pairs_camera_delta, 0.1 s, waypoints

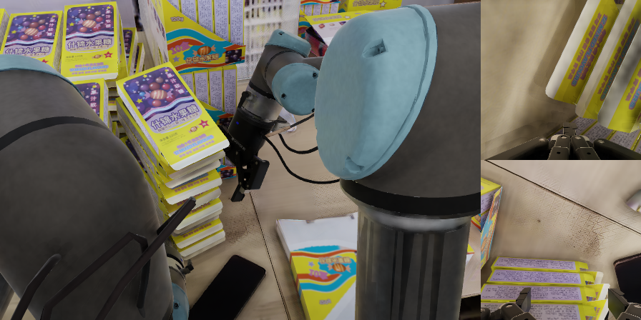R -37 55 901, -40 84 37, 59 55 -60, 87. L -153 165 893, -16 -15 98, -48 -85 -20, 0. Camera 752, 0 -74 -68

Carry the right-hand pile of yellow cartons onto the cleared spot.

R: position x=+1 y=+0 z=-1 rotation rx=-0.2 ry=+0.1 rz=+0.0 grip=+1 | L: position x=+7 y=-2 z=+5 rotation rx=+0.1 ry=-0.1 rz=-0.1 grip=-1
